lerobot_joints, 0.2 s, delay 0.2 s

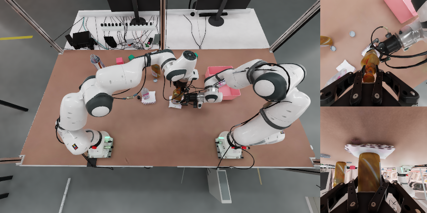R joints 5 23 25 -146 123 124 6, 352 -118 91, 13 94 -33, -99 13 -1, 70. L joints -49 39 -21 -70 13 106 -26, 345 -118 240, -1 0 -100, -67 -74 0, 38. Camera -96 14 1051, 36 1 -93, 0 -100 -1
{"right_j1.pos": 4.6, "right_j2.pos": 23.2, "right_j3.pos": 24.7, "right_j4.pos": -145.9, "right_j5.pos": 122.6, "right_j6.pos": 124.0, "right_j7.pos": 5.7, "right_grip.pos": 79, "left_j1.pos": -49.1, "left_j2.pos": 39.3, "left_j3.pos": -20.5, "left_j4.pos": -69.9, "left_j5.pos": 12.8, "left_j6.pos": 105.6, "left_j7.pos": -26.1, "left_grip.pos": 43}

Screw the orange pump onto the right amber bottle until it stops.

{"right_j1.pos": 4.6, "right_j2.pos": 24.2, "right_j3.pos": 24.6, "right_j4.pos": -145.1, "right_j5.pos": 122.1, "right_j6.pos": 124.2, "right_j7.pos": 6.0, "right_grip.pos": 33, "left_j1.pos": -49.1, "left_j2.pos": 39.4, "left_j3.pos": -20.7, "left_j4.pos": -70.4, "left_j5.pos": 12.9, "left_j6.pos": 106.0, "left_j7.pos": -25.3, "left_grip.pos": 0}
